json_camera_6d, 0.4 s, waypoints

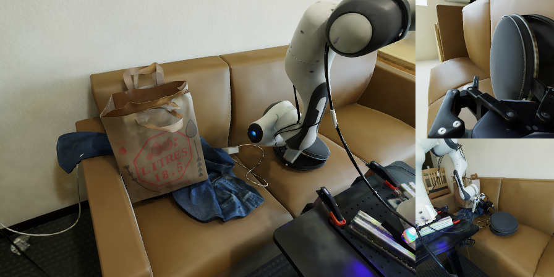R 402 -7 1012, 71 3 70, -45 79 42, 82. Camera 802, 6 -74 -67
{"arm": {"position": [0.402, -0.007, 1.012], "rotation": [0.543, 0.612, -0.575, -0.448, 0.790, 0.418], "gripper": 0.082}}

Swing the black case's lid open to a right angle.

{"arm": {"position": [0.388, 0.010, 1.038], "rotation": [0.544, 0.614, -0.572, -0.403, 0.789, 0.464], "gripper": 0.082}}
